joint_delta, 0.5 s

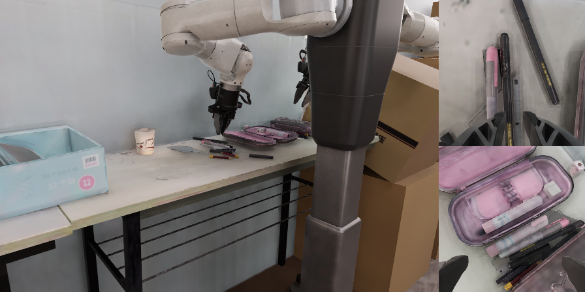R joints -155 -22 148 -132 34 47 49, 281 -283 142, 28 37 -89, 80 -60 0, 82. L joints 9 -59 12 -105 -149 9 73, 398 41 58, 26 -2 -97, 0 -100 2, 16. Camera -405 869 315, 68 -69 -26, -71 -70 1

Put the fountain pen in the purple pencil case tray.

L496516510502503511497499
